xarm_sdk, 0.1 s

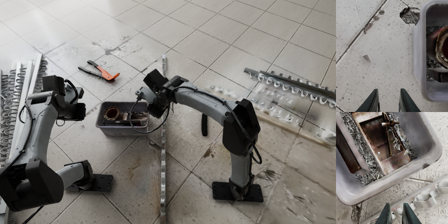R 286 60 147, 19 37 -91, 91 -41 3, 13. L 236 361 165, 41 2 -91, 6 -100 0, 22. Camera -171 -26 828, 56 2 -83, 6 -100 1
right.set_servo_cartesian([285.5, 60.0, 147.2, 178.4, -24.7, 66.6])
right.set_gripper_position(114)
left.set_servo_cartesian([236.0, 360.9, 165.4, 179.9, -24.4, 3.2])
left.set_gripper_position(189)

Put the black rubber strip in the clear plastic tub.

right.set_servo_cartesian([292.8, -14.2, 139.7, 178.6, -27.4, 43.4])
right.set_gripper_position(115)
left.set_servo_cartesian([236.1, 360.9, 165.4, 179.9, -24.4, 3.2])
left.set_gripper_position(186)
